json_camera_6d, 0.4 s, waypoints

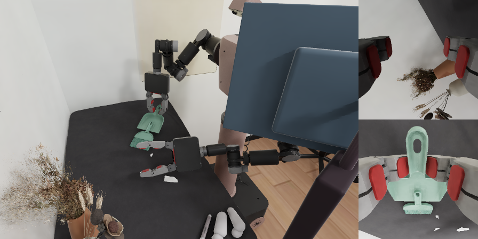R -138 -33 1313, -5 88 48, 93 21 -30, 23. L -170 177 912, -99 12 -7, 12 99 0, 106. Camera 784, 0 -83 -56
{"right": {"position": [-0.138, -0.033, 1.313], "rotation": [0.367, -0.431, 0.825, 0.929, 0.213, -0.302], "gripper": 0.023}, "left": {"position": [-0.170, 0.177, 0.912], "rotation": [-0.069, 0.006, 0.998, 0.116, 0.993, 0.002], "gripper": 0.106}}

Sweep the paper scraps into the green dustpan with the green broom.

{"right": {"position": [-0.140, -0.049, 1.303], "rotation": [0.349, -0.410, 0.843, 0.936, 0.197, -0.291], "gripper": 0.023}, "left": {"position": [-0.162, 0.155, 0.945], "rotation": [-0.040, -0.274, 0.961, 0.094, 0.956, 0.277], "gripper": 0.106}}
